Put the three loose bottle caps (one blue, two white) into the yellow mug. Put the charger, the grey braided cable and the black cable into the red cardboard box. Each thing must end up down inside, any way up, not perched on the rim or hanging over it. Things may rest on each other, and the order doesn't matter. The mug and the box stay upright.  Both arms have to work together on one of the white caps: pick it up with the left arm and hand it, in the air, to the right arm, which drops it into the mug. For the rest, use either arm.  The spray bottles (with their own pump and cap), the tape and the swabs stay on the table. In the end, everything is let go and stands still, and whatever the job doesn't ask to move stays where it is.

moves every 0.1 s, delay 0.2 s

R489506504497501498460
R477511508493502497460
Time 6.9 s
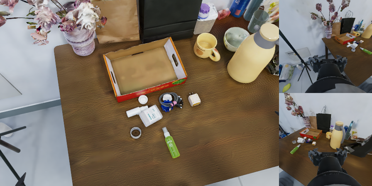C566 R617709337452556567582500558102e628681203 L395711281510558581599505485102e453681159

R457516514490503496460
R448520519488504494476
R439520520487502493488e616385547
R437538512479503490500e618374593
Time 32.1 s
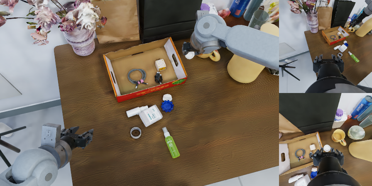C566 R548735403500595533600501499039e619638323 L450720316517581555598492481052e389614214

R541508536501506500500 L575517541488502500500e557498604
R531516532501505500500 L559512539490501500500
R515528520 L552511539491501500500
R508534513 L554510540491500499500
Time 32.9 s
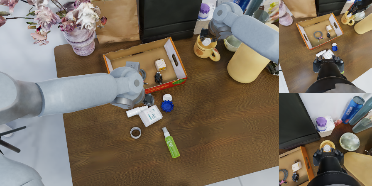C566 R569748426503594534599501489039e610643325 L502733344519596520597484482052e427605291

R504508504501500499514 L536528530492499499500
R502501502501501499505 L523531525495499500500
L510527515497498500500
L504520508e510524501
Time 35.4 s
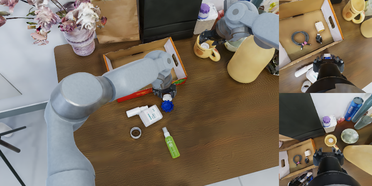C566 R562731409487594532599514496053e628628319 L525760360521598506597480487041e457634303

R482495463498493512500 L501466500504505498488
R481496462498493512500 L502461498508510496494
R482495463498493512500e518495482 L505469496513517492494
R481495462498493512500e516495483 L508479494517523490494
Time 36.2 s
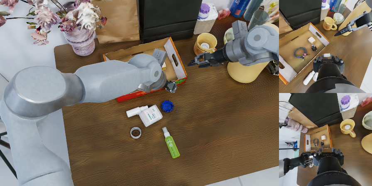C566 R545725379449584520586549515053e645626304 L527740363541588525581478446037e440619299

R487497471498495509500 L504490493518523490500
R489497475499495507500 L503491495518522490500
R491498479499496506500e503495496 L503493496515519491500
R493498483499497505500e502494498 L500495497511515494500
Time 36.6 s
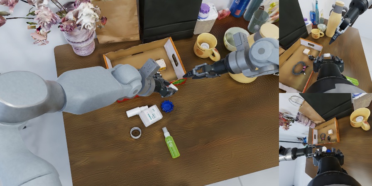C566 R538722366436576513576561521053e649627300 L530734362562572530553490416037e432617295

R497499488499498503500 L500496500508510496500
R498499492499499503500 L499497501506506497500
R500500497 L499500500503503498500e503498502
R502502499 Le504497502
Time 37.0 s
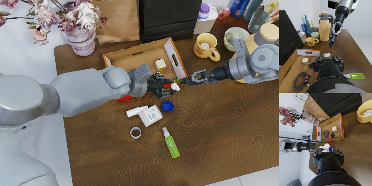C566 R535721359430571509571567523053e650626299 L531731362573562527534501406037e430619294

R502502500
R502502500
R502502500
hold
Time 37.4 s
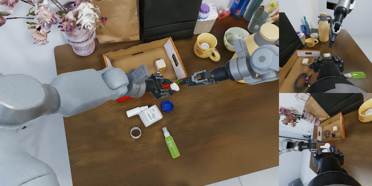C566 R535720358429570508570568523053e650626298 L531731362574561527532503405037e431618295

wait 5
R493509502
R485517503
R482518501
R484515501
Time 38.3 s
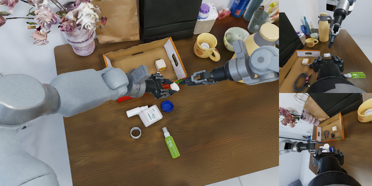C566 R534723359429570509570568523053e649627300 L531731362575561527532502405037e431618295

R487512501
R488511500
R493507499500499499494e492495510
R497502499500499499494e495492507
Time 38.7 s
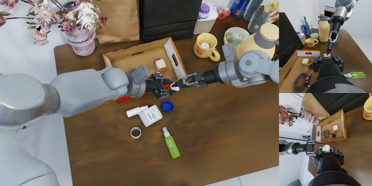C566 R528729360429570509570568523053e644630305 L531731362575561527532502405037e431618295

R499498500500500500488
R498498500500500501488
R498499499500500500488
R500500499500500500488
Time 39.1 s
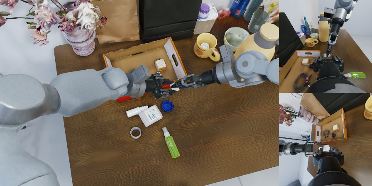C566 R527730360430571508570567523043e643629307 L531731362575561527532502405037e431618295

R500500500500500500488
R500500500500500500488e498496502
R500500500500500500494
R500500500500499499494 L500500500500500500514
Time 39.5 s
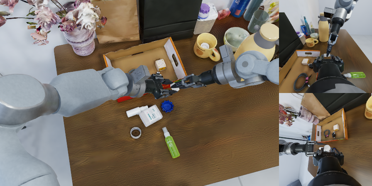C566 R527730360429570508570568523037e643628307 L531731362575561527532502405037e431618295

R500501500500499499494 L500500500500500500514
R500500500500500500504 L490492497500500500510
L480484494
R509491501500500499500e504489497 L465476488500498501500
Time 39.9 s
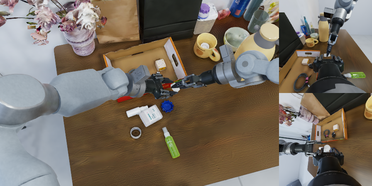C566 R527730360430571508570567523037e642627307 L531731362575561527532502405048e429617294

R519483502500501498500e510484490 L457473480499497501500
R529487525502505491500 L451482471497491504500
R534497542503509485500 L451492464496486505500
R532500552503510483500 L454496455495485505500
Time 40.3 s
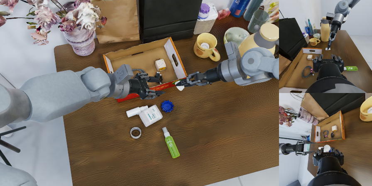C566 R533727362433574510574564521037e644624306 L514721357572562531538503408049e418608284

R530502553503510483500 L454497456494484505500
R530503555503510482500 L457496459495484505500
R531504555503510482500 L457497460496485505500e467497447
R531504556503510482500 L465497465496488504500e472502451
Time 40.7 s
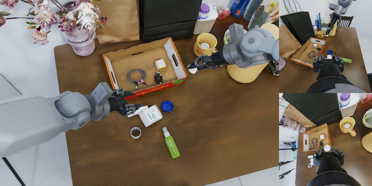C566 R547730383456587522590542511037e639620311 L492719342557570543559502420049e403600265

R532504556503511482500 L471497472496490503500
R531504554503510483500 L481497481498493502500
R529505551503510483500 L487499486499495502500
R523514540502508487500 L494500492
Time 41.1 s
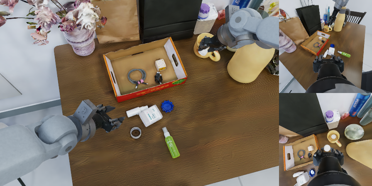C566 R560733407485594531599517498037e626619320 L477718329544575549573502431049e394599247

R514521533501505492500e468525515 L499500497
R511528521500502496500e476528509
R503530514
R501525509
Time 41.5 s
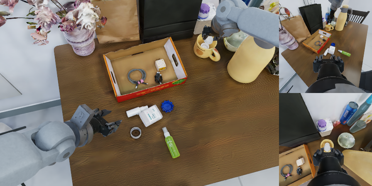C566 R569740423503594535599501489037e612625327 L475717327542576550575502434049e393599243

R500519507
R501515506
R500514505
R500508502500500499514
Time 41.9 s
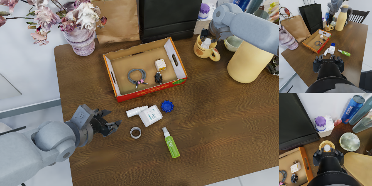C566 R569749427503594535599501488037e605632329 L475717327542576550575502434049e393599243

R499502500500500499507
R498500500
R497500500
R497500500
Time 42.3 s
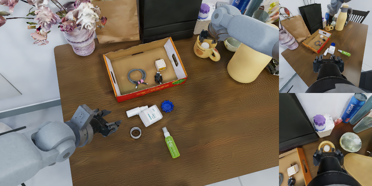C566 R570752428504594535599500488045e603634329 L475717326542576550575502434049e393599243

R497500500
R497500500
hold
hold
hold
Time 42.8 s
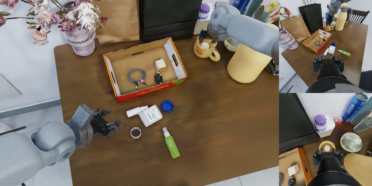C566 R569752428504594535599500488044e603634329 L475717326542576550575502434049e393599243

R500487495
R499474490
R492459481500501501515
R485453471500501501515
R470469458500501502510
